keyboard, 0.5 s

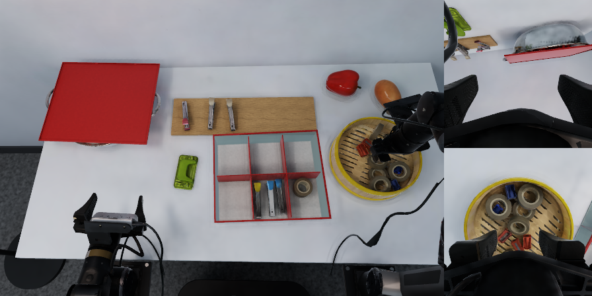R 370 739 285, 2 100 1, -97 2 -26, 65. L -282 709 168, -1 37 93, -99 -12 4, 100. Camera 854, -5 92 38, 100 5 0

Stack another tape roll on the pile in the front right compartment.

R> f47 s2
